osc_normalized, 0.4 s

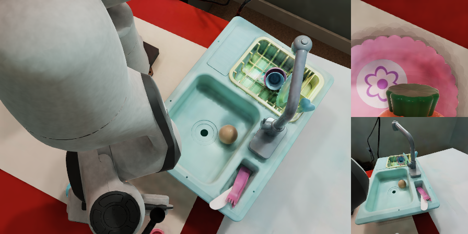R 173 -279 55, -18 5 -98, -89 -43 14, 37. Camera 300 -257 828, -14 25 -96, 87 49 0

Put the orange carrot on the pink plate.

[0.051, -0.036, -0.047, -0.010, 0.028, 0.030, 0.13]
